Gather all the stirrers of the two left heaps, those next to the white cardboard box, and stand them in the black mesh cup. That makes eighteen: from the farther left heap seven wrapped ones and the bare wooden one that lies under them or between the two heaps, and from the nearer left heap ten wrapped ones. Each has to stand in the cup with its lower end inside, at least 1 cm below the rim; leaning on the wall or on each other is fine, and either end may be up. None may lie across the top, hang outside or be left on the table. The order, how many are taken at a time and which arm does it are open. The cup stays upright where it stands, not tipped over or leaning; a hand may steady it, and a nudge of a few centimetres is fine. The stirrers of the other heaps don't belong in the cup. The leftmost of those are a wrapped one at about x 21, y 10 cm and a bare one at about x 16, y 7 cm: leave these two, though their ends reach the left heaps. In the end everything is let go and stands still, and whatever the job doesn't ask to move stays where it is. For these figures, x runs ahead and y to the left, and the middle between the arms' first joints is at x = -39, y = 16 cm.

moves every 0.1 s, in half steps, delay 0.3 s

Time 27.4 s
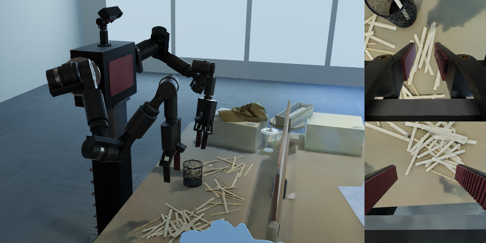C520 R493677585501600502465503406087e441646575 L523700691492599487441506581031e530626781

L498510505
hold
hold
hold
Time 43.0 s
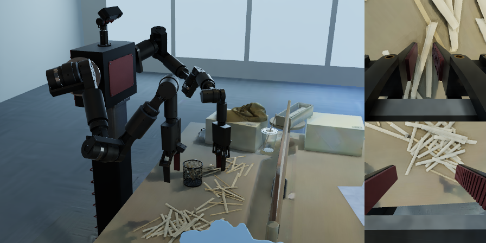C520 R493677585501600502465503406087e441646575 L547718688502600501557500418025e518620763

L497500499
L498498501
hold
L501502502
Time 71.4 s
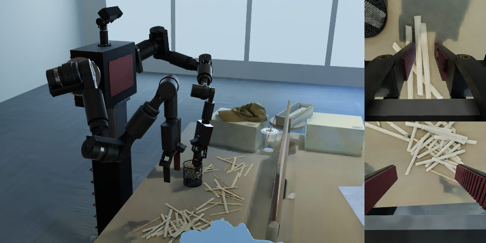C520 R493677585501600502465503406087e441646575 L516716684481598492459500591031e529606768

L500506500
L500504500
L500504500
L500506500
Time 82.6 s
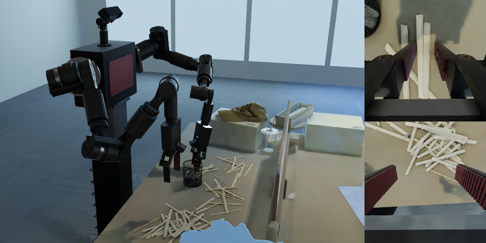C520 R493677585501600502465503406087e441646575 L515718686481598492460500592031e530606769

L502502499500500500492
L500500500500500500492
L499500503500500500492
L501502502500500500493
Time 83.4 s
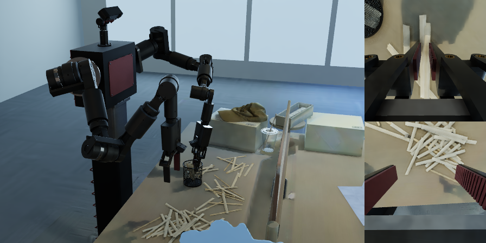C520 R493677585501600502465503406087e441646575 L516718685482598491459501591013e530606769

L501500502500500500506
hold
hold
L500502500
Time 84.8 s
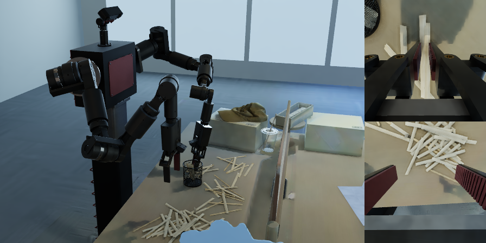C520 R493677585501600502465503406087e441646575 L515716686481598493459499591012e531604770

L494434453485474512500
L494440447484472514500
L491444444484472514500
L490444442484472514500
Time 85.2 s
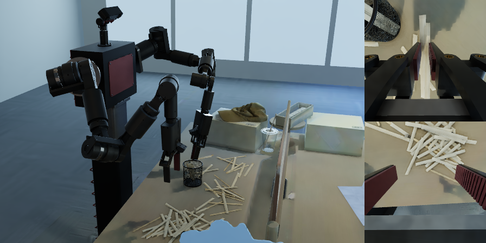C520 R493677585501600502465503406087e441646575 L514700681478597486450502587012e534598772

L491444444484472514500
L493444443484472514500
L493444443486472514500
L490442442486472514500
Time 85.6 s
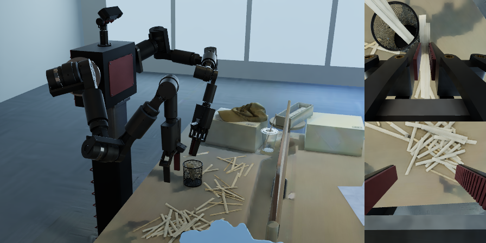C520 R493677585501600502465503406087e441646575 L512691671473592472434504575012e536597776

L490442442484474514500
L491444444484474514500
L491444444483472512500
L493450451479480512500
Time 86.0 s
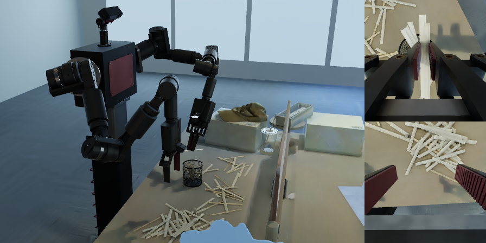C520 R493677585501600502465503406087e441646575 L509678657471584454417502556012e538595779

L495456461473490514500
L496464470470494517500
L498470475469498515500
L499472479469498515500
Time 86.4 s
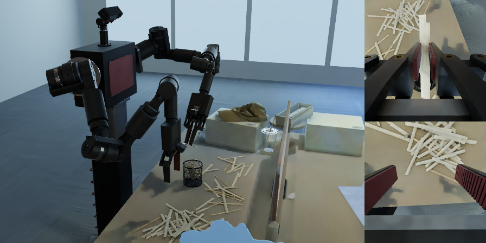C520 R493677585501600502465503406087e441646575 L507667646471573438409500542012e540597783

L497472480469498515500
L500486489482498510500
L501498497498498505500
hold
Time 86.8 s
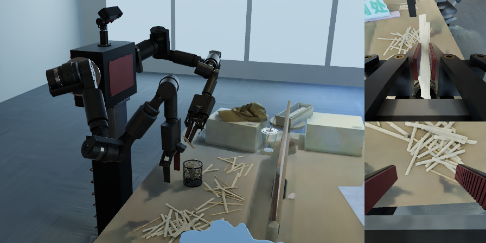C520 R493677585501600502465503406087e441646575 L507660641465553423409501542012e542606791

L499496498
hold
hold
L500510500496500501500
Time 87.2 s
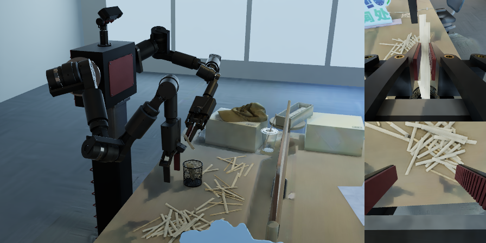C520 R493677585501600502465503406087e441646575 L507660641465551422409499541012e542610793

L500522500
L500520500497500503500
L500522500494500502500
L500526500
L500524500497500503500
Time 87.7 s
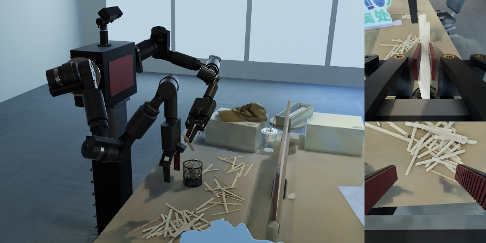C520 R493677585501600502465503406087e441646575 L507663641464549421409501542012e541613794

L501524502495500504500
L501528504496498506500
L501524504
L502522506497500503500
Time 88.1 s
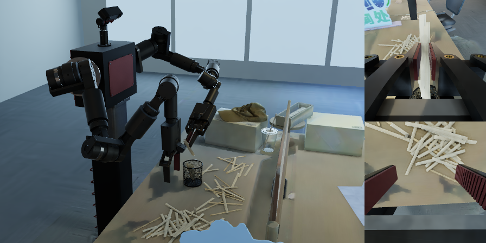C520 R493677585501600502465503406087e441646575 L507668641463546419409501542012e540619795

L503524508494500502500
L503522508
L503522509497500503500
L506522511495500504500
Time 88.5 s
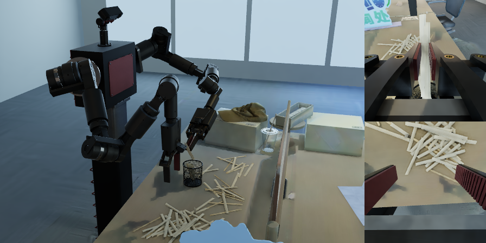C520 R493677585501600502465503406087e441646575 L508673642463542418409501542012e537625797

L505520509496498506500
L501524510
L504524511497500503500
L503520509
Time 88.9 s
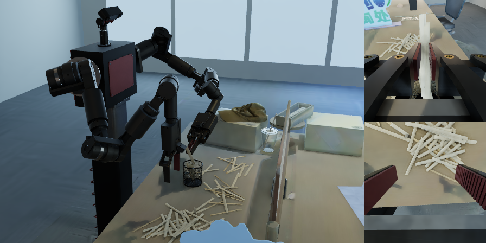C520 R493677585501600502465503406087e441646575 L509677644462540416409501542012e535631799

L503522508
L503524509
L503520508
L503522508
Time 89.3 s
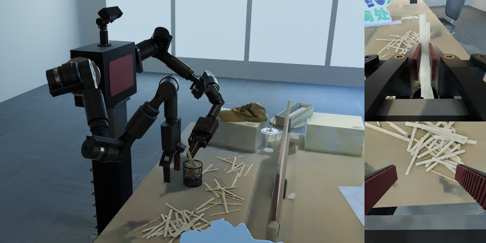C520 R493677585501600502465503406087e441646575 L509682646462537416409500542012e532636802

L503524509
L503520508
L501510502498498501515
L500502500498500501515
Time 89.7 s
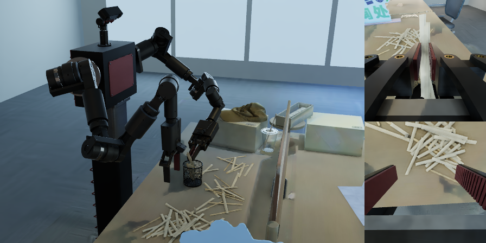C520 R493677585501600502465503406087e441646575 L510687648462537416409500542012e531639802

L500500500500500500511
hold
hold
hold
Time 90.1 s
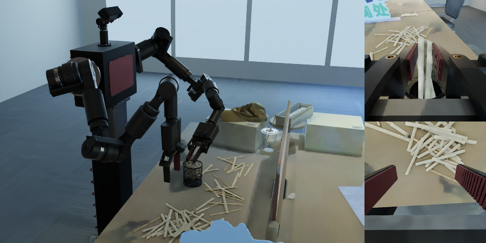C520 R493677585501600502465503406087e441646575 L510688649462537415409500541025e530640803

hold
L502484506509504495500
L506470511517506488500
L512454517521508480500
L514450523524510477500
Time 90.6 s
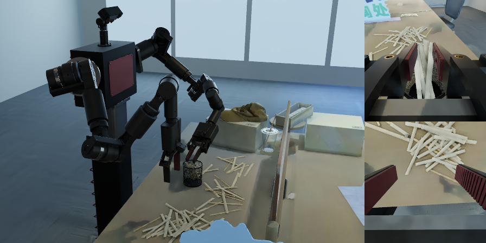C520 R493677585501600502465503406087e441646575 L509688649461540417409498542025e532636802

L518450526524512477513
L518454528524512477513
L520456531526512476510
L518456534526512478500
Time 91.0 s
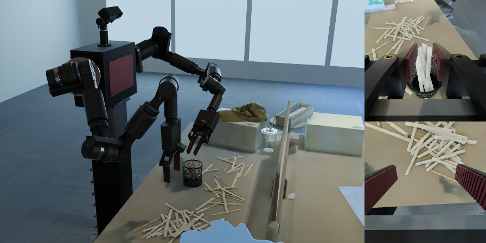C520 R493677585501600502465503406087e441646575 L512678654462558428412502547028e541618799

L520456533524510479500
L518458534524510479500
L516462528523510481500
L514466523520508484500
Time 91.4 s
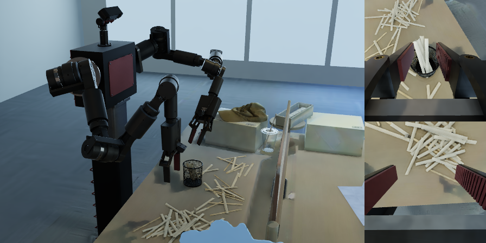C520 R493677585501600502465503406087e441646575 L515670661467576444417505555036e544600792

L507480513510504492500
L501492502
hold
hold
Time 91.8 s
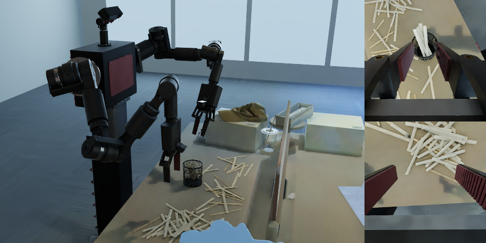C520 R493677585501600502465503406087e441646575 L518663666474586456420506560036e542590786

L504516501503500497500e497508492
L516558498509502490500e485526469
L524610502519506483500e467548442
L524650515530510477500e447566421
L515666531536512477500e429578413
